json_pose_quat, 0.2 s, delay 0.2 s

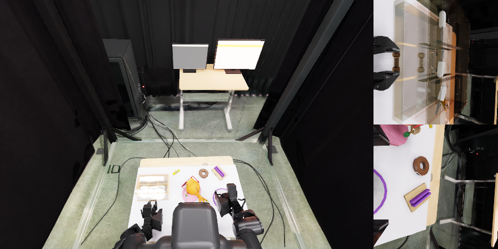R 364 -237 151, 82 8 -57, 12 -99 3, 105. L 332 238 18, 89 2 -46, 2 -100 0, 32. Camera -42 38 1211, 68 -4 -73, -3 -100 2
{"right": {"position": [0.364, -0.237, 0.151], "rotation": [0.016, -0.884, -0.057, -0.464], "gripper": 0.105}, "left": {"position": [0.332, 0.238, 0.018], "rotation": [0.006, -0.854, -0.011, -0.521], "gripper": 0.032}}

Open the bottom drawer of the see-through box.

{"left": {"position": [0.306, 0.238, 0.016], "rotation": [0.007, -0.856, -0.010, -0.517], "gripper": 0.020}}
